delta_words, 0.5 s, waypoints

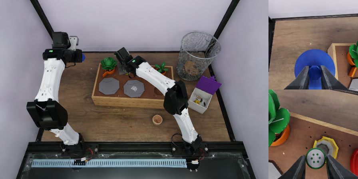R -58 756 626, -19 77 61, 96 1 28, 26. L -317 650 625, 4 72 69, 100 0 -6, 15. Camera 938, 0 85 53, 100 0 0

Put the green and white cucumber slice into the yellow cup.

R right 12 down 12 away 14 tipaway 1 cw 3 close 2 L right 1 tipleft 1 close 15
